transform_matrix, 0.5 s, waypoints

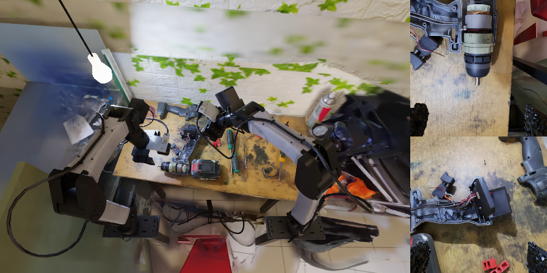R 346 23 166, 24 61 -76, 92 -39 -1, 79. L 241 219 142, -5 -25 -97, -99 16 1, 80. Camera -112 5 906, 49 3 -87, 1 -100 -2
right matrix: 0.299 0.923 0.244 0.346 0.696 -0.386 0.606 0.023 0.653 -0.011 -0.758 0.166; gripper: 0.079
left matrix: -0.152 -0.987 -0.048 0.241 -0.956 0.159 -0.245 0.219 0.250 0.009 -0.968 0.142; gripper: 0.080

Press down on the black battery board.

right matrix: 0.297 0.924 0.242 0.347 0.700 -0.383 0.603 0.025 0.650 -0.010 -0.760 0.163; gripper: 0.080
left matrix: -0.150 -0.988 -0.045 0.241 -0.957 0.157 -0.245 0.219 0.249 0.006 -0.968 0.142
